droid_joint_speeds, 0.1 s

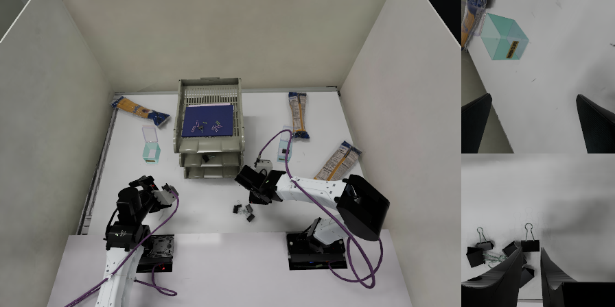R joints 56 83 43 -36 19 60, 165 -102 49, 41 3 -91, -8 -99 -7, 17. L joints -6 0 5 -32 8 62, 208 293 89, 86 -22 -46, -51 -42 -75, 85. Camera -169 -6 968, 50 0 -86, -2 -100 -1

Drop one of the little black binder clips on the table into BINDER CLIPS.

[-0.79, -0.37, 0.05, 0.10, 0.05, -0.71, 1.00, 0.00, 0.00, 0.00, 0.00, 0.00, 0.00, 0.00]
